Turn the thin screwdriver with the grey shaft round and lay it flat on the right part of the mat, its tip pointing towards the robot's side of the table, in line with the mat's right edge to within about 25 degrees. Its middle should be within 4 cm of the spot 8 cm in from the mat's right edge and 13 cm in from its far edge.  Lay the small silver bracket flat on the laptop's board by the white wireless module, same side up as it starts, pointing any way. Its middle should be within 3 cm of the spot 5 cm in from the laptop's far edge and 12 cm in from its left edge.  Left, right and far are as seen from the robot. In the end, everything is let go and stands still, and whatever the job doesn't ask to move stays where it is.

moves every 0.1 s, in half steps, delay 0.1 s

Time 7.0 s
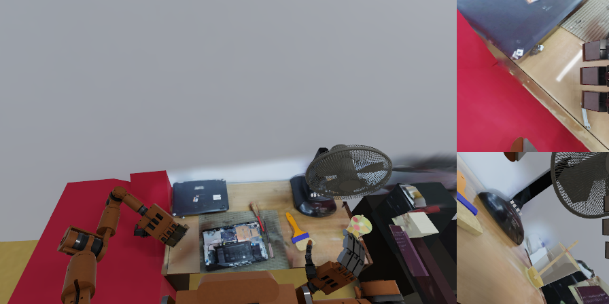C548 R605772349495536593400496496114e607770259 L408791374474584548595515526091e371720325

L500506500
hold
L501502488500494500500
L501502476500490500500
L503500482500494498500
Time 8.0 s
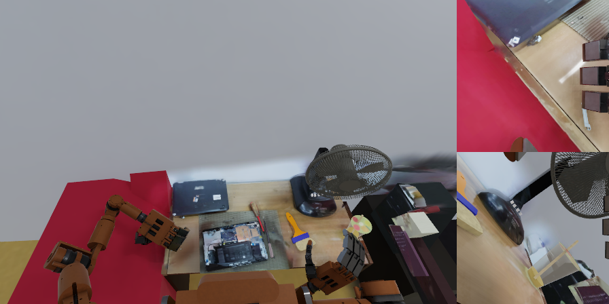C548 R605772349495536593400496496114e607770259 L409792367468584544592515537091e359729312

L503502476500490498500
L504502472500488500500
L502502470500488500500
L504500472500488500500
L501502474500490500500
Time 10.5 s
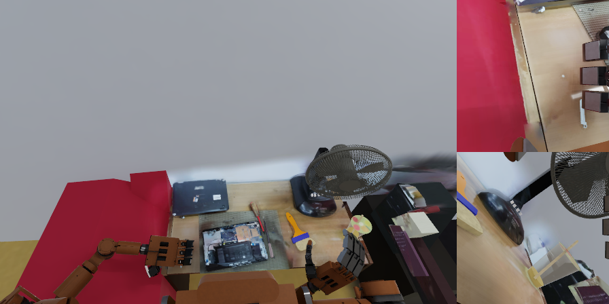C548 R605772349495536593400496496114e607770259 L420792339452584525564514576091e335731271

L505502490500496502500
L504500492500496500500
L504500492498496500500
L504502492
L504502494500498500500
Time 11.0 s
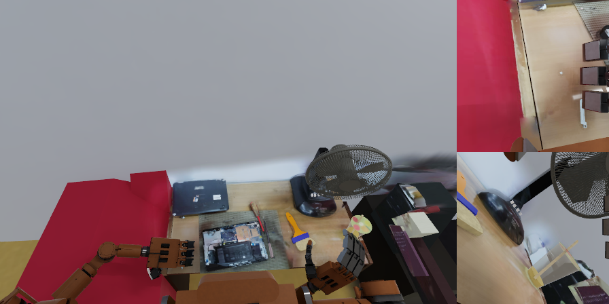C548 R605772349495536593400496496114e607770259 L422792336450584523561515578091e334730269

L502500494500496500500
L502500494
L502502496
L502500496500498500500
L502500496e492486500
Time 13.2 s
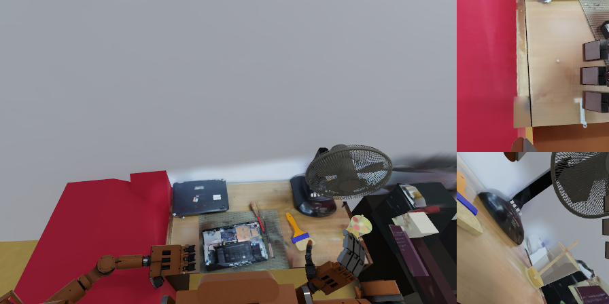C548 R605772349495536593400496496114e607770259 L425792329448584518553515584091e330724263

L501502484500494500500
L501500482
L501500490e492482502
L500500494e494484504
L500500492
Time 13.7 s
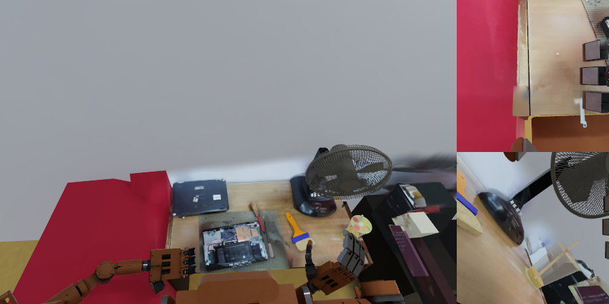C548 R605772349495536593400496496114e607770259 L425792324448584517551515585091e328720261

L500500494
hold
L500492500
L500482500
L500474502
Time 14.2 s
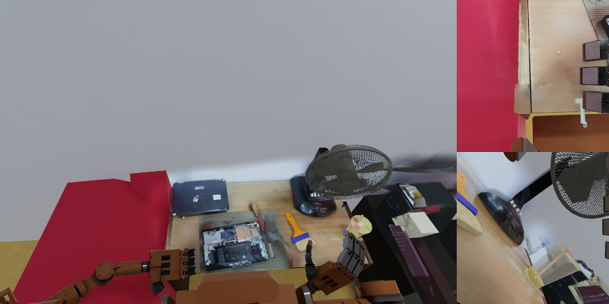C548 R605772349495536593400496496114e607770259 L425792324447583517551515585091e327717263

L500472504
L500482500498498500460
L500488504500498500460
L500494502502500500481
L500498500500500500473
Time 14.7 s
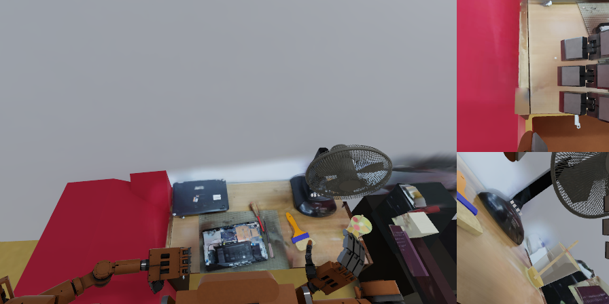C548 R605772349495536593400496496114e607770259 L425787324447583517550515585037e324707268

hold
hold
hold
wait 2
L502502502e500504502
L504508504502508500500e504510506
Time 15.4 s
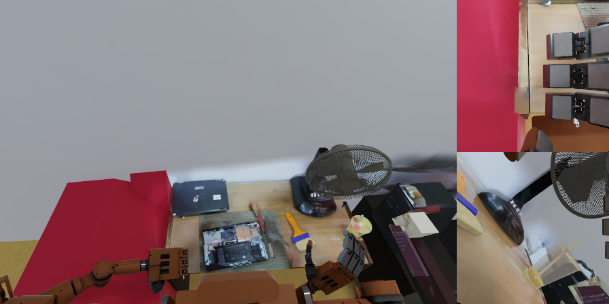C548 R605772349495536593400496496114e607770259 L425787324447583516550515585025e324707268

L506514506506516500500e507520510
L512520509506522498500e511530515
L516524509506528496500e517538523
L520526509508534496500e521544527
L524528507508538494500e526548530
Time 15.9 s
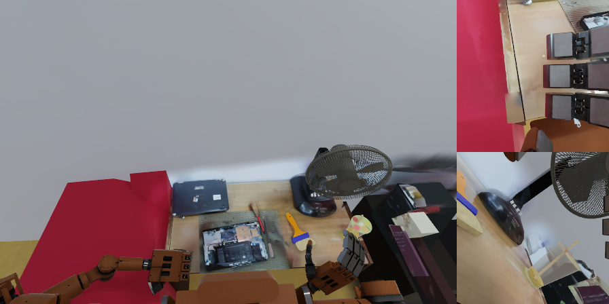C548 R605772349495536593400496496114e607770259 L428792325453583530566510575025e327714272

L526526507510540493500e530550532
L528524506511542491500e534552534
L530522500509542488500e538550536
L532516496507542486500e540548536
L530512494507540486500e542544536
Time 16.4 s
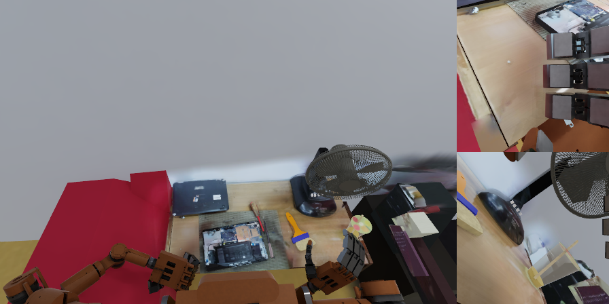C548 R605772349495536593400496496114e607770259 L434798327476582552589498545025e336727280

L529506492505536484500e540538532
L527502487503534484500e538534528
L523498485503528486500e535528524
L519498489503522488500e529522520
L515498491501518490500e523516515
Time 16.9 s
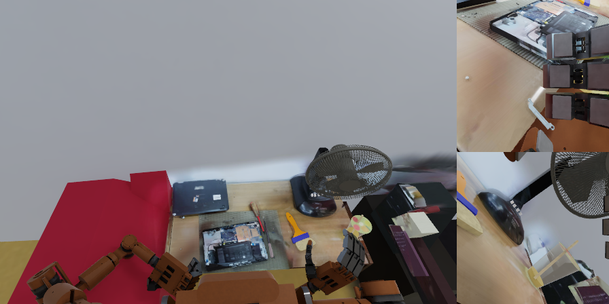C548 R605772349495536593400496496114e607770259 L441799324504581558597483516025e345736288

L508496494500510494500e513508511
L502498498e504502502
hold
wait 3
L502504500500504500500
L502510498
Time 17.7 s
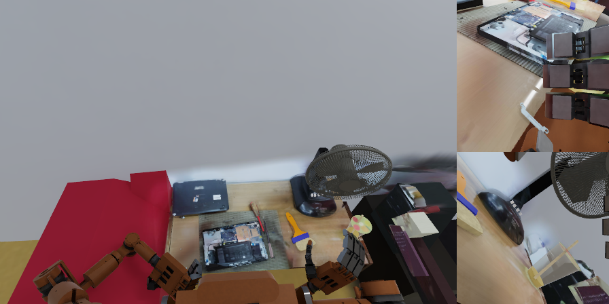C548 R605772349495536593400496496114e607770259 L443799323512581558597480509025e348738290

L504510500500506500500
L504510500500506500500
L504508500500506500500
L500506498
L500506498
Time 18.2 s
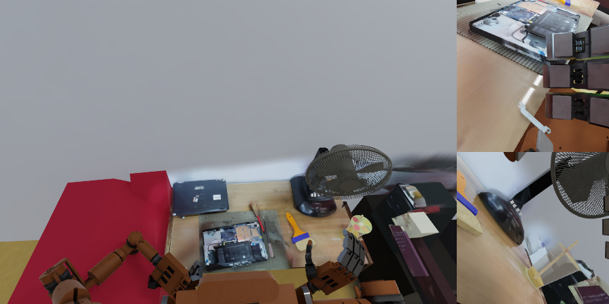C548 R605772349495536593400496496114e607770259 L443802323514581557598479505025e351739292

L500506500
L500506500
L502506500
L502504500
L500504500
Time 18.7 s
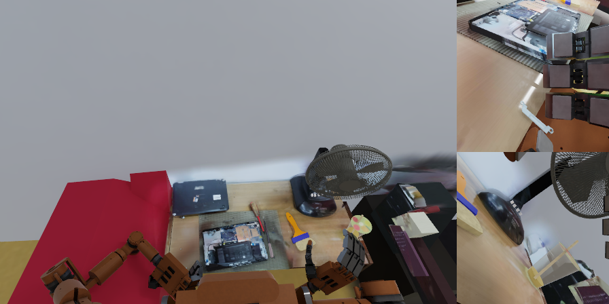C548 R605772349495536593400496496114e607770259 L443803324514580558598480504025e352740293

L500504500
L500504500
L500504500
L500506500
L502506500
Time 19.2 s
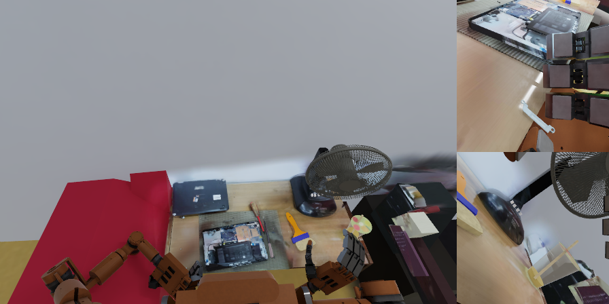C548 R605772349495536593400496496114e607770259 L443804324514580558598479504025e352740293

hold
L500502502
L500502502
L502502502
hold
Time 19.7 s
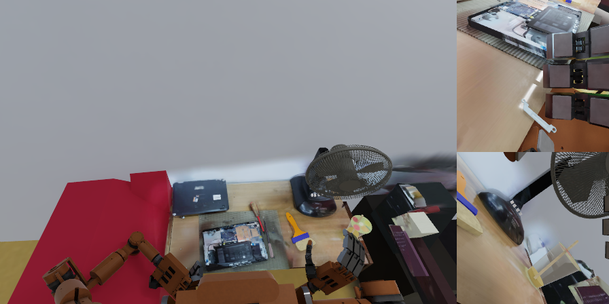C548 R605772349495536593400496496114e607770259 L443805324514580558598480504025e353740293

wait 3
L502502500
hold
L500500500500500500494
L500500498500500500494
hold
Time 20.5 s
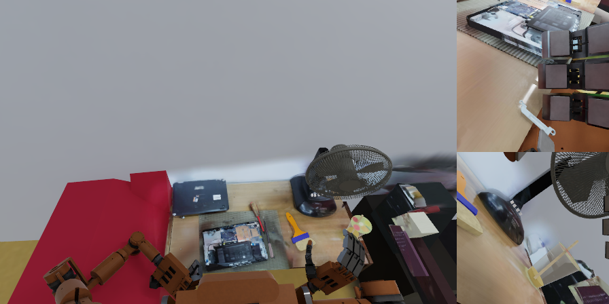C548 R605772349495536593400496496114e607770259 L444805324515580558598479504018e353741293

hold
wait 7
L500500500500500500493
L500500500500500500493
hold
hold
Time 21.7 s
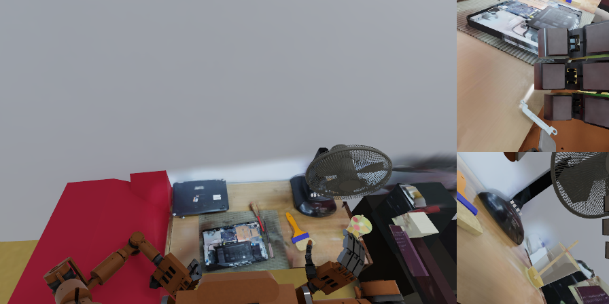C548 R605772349495536593400496496114e607770259 L444805324514580558598479504011e353741293

hold
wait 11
L500492502
L500484502
L500478508
L499476512
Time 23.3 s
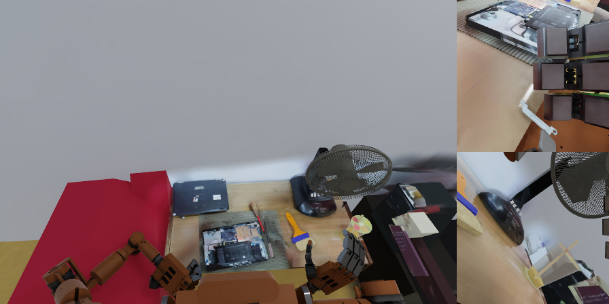C548 R605772349495536593400496496114e607770259 L444804324514581557598480504011e353740293

L499474514
L499478514
L499478514
L503476514
L505474514
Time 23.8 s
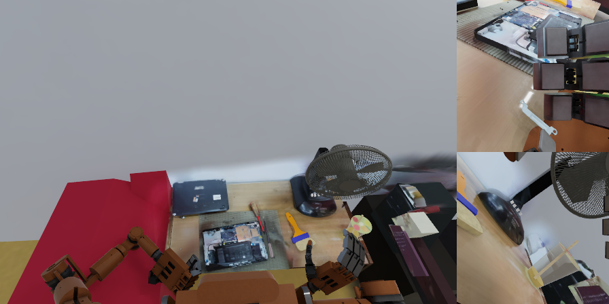C548 R605772349495536593400496496114e607770259 L443798327514581557598480504011e353738295

L503476514
L503476516
L503476514
L505474514
L503480512
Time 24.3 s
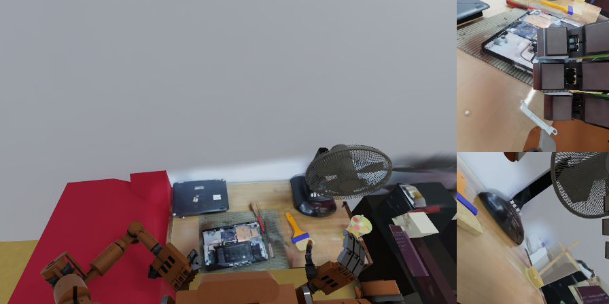C548 R605772349495536593400496496114e607770259 L444792331513581557598481504011e353736298

L502492506
hold
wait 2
L510500507496494500500
L519500515494488500500
L523498517494488500500
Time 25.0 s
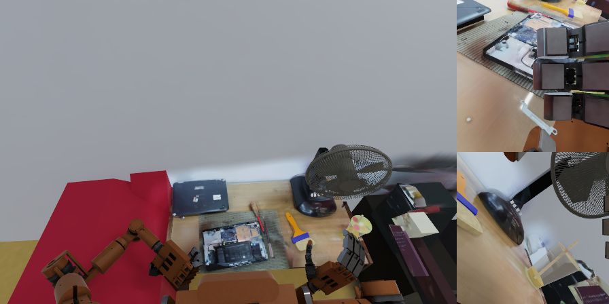C548 R605772349495536593400496496114e607770259 L446790333512581557598481507011e354736299

L523500517494488500500
L523500517494488500500
L517500513496490500500
L517500513496490500500
L521500515494488502500
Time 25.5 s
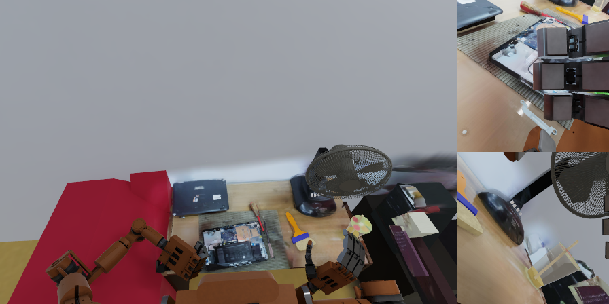C548 R605772349495536593400496496114e607770259 L451790338506584554597481518011e356738300

L523500517494488500500
L523500517494488500500
L523500515494488500500
L517500513496490500500
L517500513496490500500
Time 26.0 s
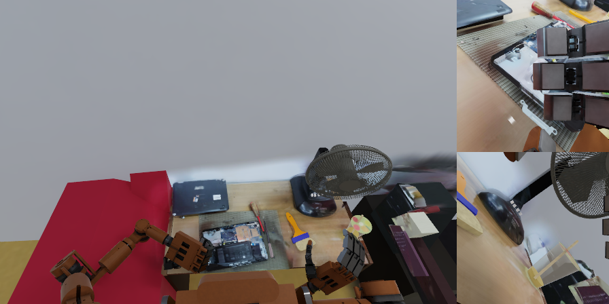C548 R605772349495536593400496496114e607770259 L457790342500587549594483530011e359740301

L521500517496488500500
L523500517494488500500
L521500517494488502500
L523500515494488502500
L517500513496490500500
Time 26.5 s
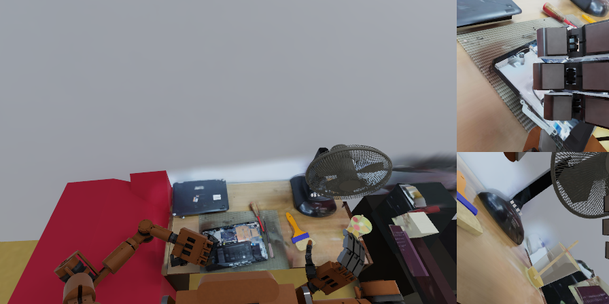C548 R605772349495536593400496496114e607770259 L462790346494589545590485541011e361742301

L517500513496490500500
L521500515494488500500
L523500517494488500500
L521500517494488500500
L523500517494486500500
